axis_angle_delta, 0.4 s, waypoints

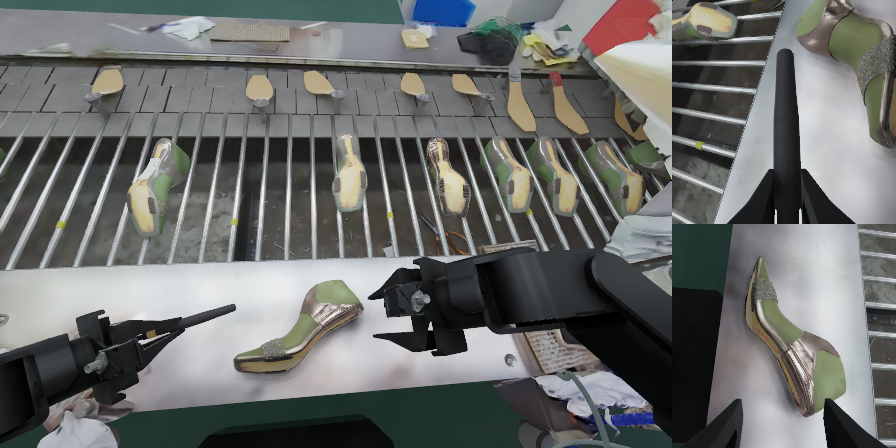R 369 -156 207, 4 67 -74, 99 4 9, 44. L 379 122 154, 45 -66 -61, -89 -26 -37, 13. Camera 296 -66 598, 47 -10 -88, -7 -100 7

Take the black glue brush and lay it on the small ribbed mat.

right position: 0.7 -0.6 0.4; rotation: 0.10 -0.22 -0.97 1.5; gripper: 4.5
left position: -0.2 11.9 -1.9; rotation: -0.22 0.55 0.80 20.8; gripper: 0.0
